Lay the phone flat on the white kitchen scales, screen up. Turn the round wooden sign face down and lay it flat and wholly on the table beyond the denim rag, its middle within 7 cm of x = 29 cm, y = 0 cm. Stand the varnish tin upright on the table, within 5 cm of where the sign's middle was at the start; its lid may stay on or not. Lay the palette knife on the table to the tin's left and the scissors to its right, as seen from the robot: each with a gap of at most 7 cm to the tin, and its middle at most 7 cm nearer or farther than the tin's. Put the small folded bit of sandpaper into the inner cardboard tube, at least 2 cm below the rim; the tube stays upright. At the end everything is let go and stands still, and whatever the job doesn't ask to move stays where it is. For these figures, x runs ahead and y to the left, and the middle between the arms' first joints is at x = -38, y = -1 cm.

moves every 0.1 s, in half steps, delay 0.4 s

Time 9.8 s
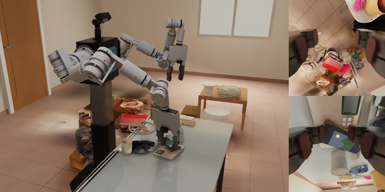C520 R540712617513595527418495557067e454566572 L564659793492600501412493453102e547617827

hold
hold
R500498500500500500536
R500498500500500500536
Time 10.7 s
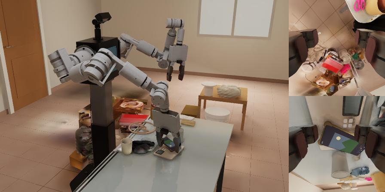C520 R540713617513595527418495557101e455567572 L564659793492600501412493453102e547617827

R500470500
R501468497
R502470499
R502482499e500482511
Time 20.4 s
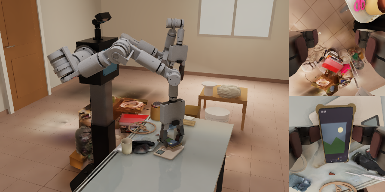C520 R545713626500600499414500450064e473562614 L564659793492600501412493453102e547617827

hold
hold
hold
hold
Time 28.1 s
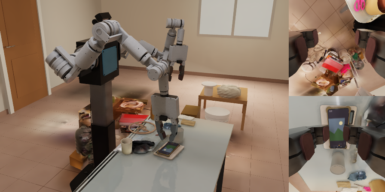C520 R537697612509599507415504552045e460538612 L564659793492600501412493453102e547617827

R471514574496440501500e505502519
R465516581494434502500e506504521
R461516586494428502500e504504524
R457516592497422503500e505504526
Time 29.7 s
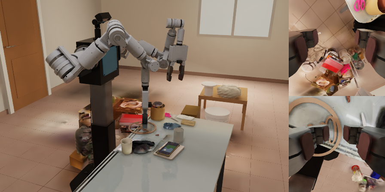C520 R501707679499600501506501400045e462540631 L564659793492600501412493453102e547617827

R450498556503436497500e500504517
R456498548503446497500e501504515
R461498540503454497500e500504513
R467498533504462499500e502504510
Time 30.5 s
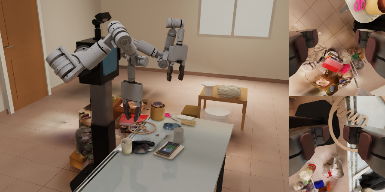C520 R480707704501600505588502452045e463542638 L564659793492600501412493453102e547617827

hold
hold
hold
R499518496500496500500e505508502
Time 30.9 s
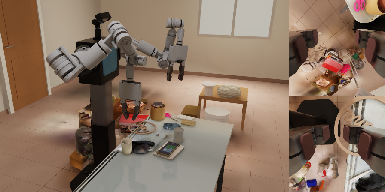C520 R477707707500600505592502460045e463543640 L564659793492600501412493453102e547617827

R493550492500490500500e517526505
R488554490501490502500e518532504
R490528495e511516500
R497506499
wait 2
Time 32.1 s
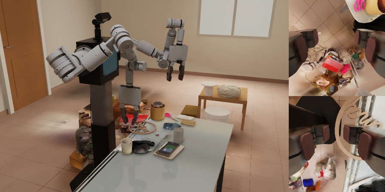C520 R476716705499600506594502466045e467549641 L564659793492600501412493453102e547617827

hold
hold
hold
R500500500500500500495
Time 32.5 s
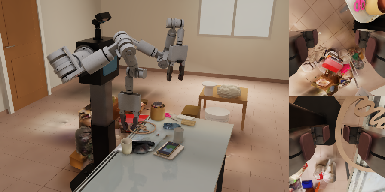C520 R475728705499600505594503466045e470557643 L564659793492600501412493453102e547617827

R500500500500500500495
R500500500500500500495
R500500500500500500495
R500500500500500500495
R498500501500500500495
R500498500500500500495
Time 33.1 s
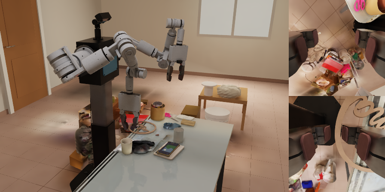C520 R475728705499600505594503466034e470557643 L564659793492600501412493453102e547617827

R500500500500500500495
R500500500500500500496
R500500500500500500495
R500500500500500500507
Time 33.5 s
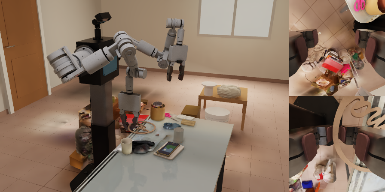C520 R475728705499600506594503466020e470557643 L564659793492600501412493453102e547617827

hold
hold
R500500500500500500505
hold
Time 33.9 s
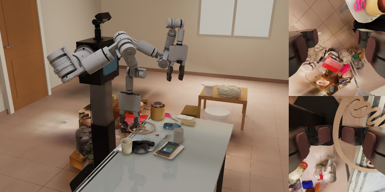C520 R475728705499600506594503466012e470557643 L564659793492600501412493453102e547617827

hold
hold
hold
hold
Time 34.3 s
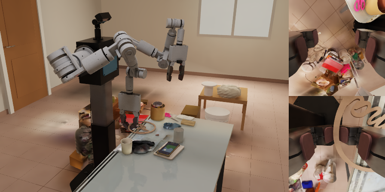C520 R475728705499600506594503466013e470557643 L564659793492600501412493453102e547617827

hold
hold
hold
hold
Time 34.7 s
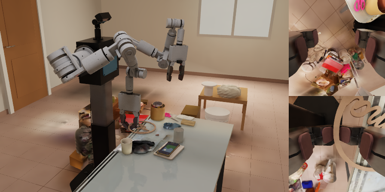C520 R475728705499600506594503466011e470557643 L564659793492600501412493453102e547617827

hold
R500500500500500500505
hold
hold
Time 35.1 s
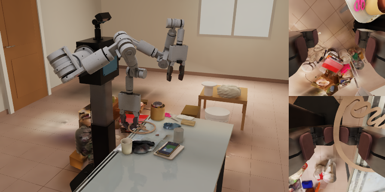C520 R475728705499600506594503466011e470557643 L564659793492600501412493453102e547617827

hold
hold
hold
hold
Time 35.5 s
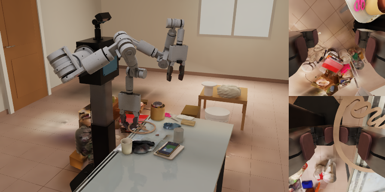C520 R475728705499600506594503466011e470557643 L564659793492600501412493453102e547617827

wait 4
R529458492501502497500e490474478
R578362474502502495500e468424429
R597286467504502492500e443394395
R571314479506502494500e445416413
R531414497505500496500e473464461
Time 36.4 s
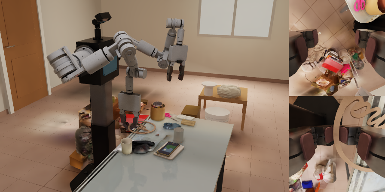C520 R475726705499600506594503466012e469554641 L564659793492600501412493453102e547617827

R508482499
hold
hold
hold
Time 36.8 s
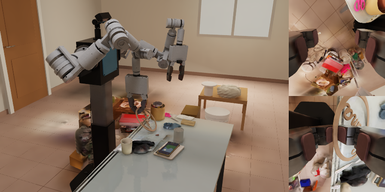C520 R491692700503600508594500466012e461539626 L564659793492600501412493453102e547617827

R516488496504504499500e493492486
R557454488514514493500e477476447
R605412473527526486500e452460402
R632376459536532481500e428456377
R635362449539534478500e417462375
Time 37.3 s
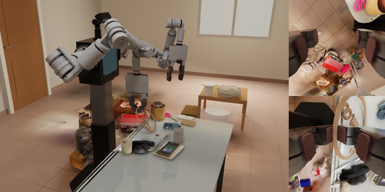C520 R491691700503600509594500465012e459537623 L564659793492600501412493453102e547617827

R614374450533530480500e423476394
R574414463523520487500e448490432
R527466482509508495500e477496472
R505494496
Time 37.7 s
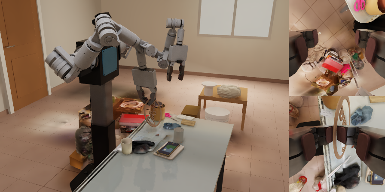C520 R513671694517595528586499449012e450531606 L564659793492600501412493453102e547617827

hold
hold
hold
hold
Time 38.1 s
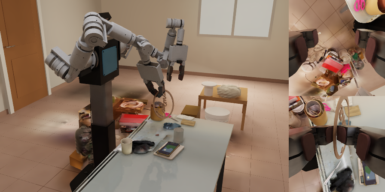C520 R526657688529588537579500438012e440528592 L564659793492600501412493453102e547617827

R521504505502504499500e510502511
R579516518506514500500e540512541
R642532529508524499500e572526576
R684542533509530495500e587542600
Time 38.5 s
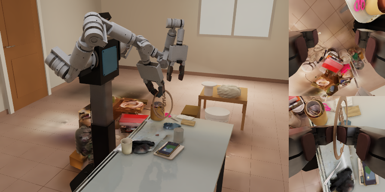C520 R526657688529588537579500438012e441528593 L564659793492600501412493453102e547617827

R689546534505526490500e584552608
R656540531502520489500e566552593
R599522522503512490500e539536560
R536508511e514514522
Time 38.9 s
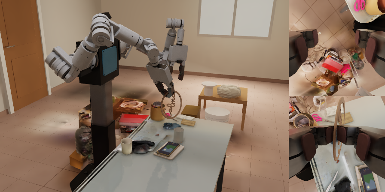C520 R549660692535586537570503428012e450532603 L564659793492600501412493453102e547617827

R506504500
hold
hold
hold
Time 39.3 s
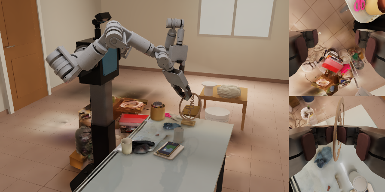C520 R576666698546582535560500420012e462540620 L564659793492600501412493453102e547617827

hold
R505526502500502500500e510512509
R515574507500506500500e528538518
R513584508498506501500e532546518
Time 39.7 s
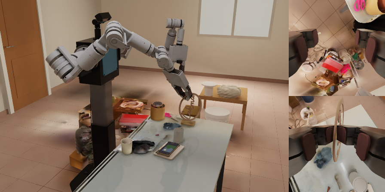C520 R577666698546582535560500420012e463541620 L564659793492600501412493453102e547617827

R504544505e516524509
R498512501
hold
hold
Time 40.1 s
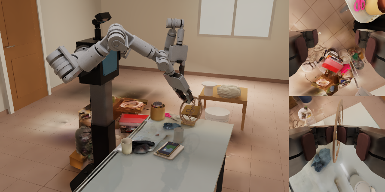C520 R579675699547582533558500419012e465545622 L564659793492600501412493453102e547617827

hold
R525518440502510499500e504510475
R559558321502530499500e508532429
R551574294499534503500e508538421
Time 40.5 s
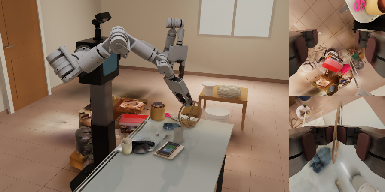C520 R579679699547582532558500418012e467548622 L564659793492600501412493453102e547617827

R520540391499518503500e504520458
R503510480
hold
hold
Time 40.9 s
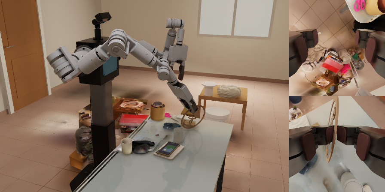C520 R587686676551582526546499411012e468551616 L564659793492600501412493453102e547617827

hold
R514530480502504499500e510526488
R538600433502510499500e530586470
R542662391500514500500e537628461
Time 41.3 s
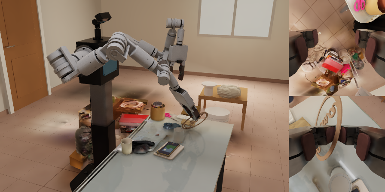C520 R588690668552582524542500409012e469554611 L564659793492600501412493453102e547617827

R519650406499512503500e525612470
R500574458501508502500e510552488
R496516495
hold
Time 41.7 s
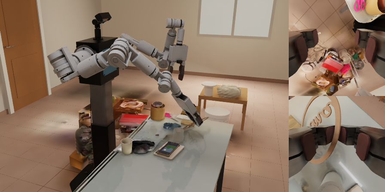C520 R594702659554582522539499408012e472563608 L564659793492600501412493453102e547617827

hold
hold
R499498498500500500536 L500500500500500500460
R500498500500500500536 L500500500500500500460
